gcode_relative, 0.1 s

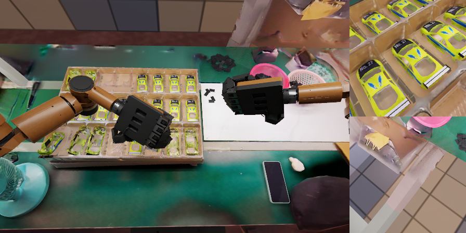R 538 -251 253, 86 -34 -38, -38 -92 -3, 73, tips -96 -70 152, -119 -144 154, -95 -164 153, -37 -90 44, -19 -109 35. L 398 91 147, 35 -21 -91, -3 -98 21, 28, tips -93 76 147, -107 125 140, -63 119 142, -37 90 43, -19 109 35. Camera 180 44 776, 41 -4 -91, -3 -100 3

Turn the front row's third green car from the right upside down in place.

T1 G91 G1 X0.0 Y0.0 Z0.0 A0.0 B0.0 C0.0 S72.0
T2 G91 G1 X0.5 Y0.9 Z-0.9 A0.0 B0.0 C0.0 S26.0
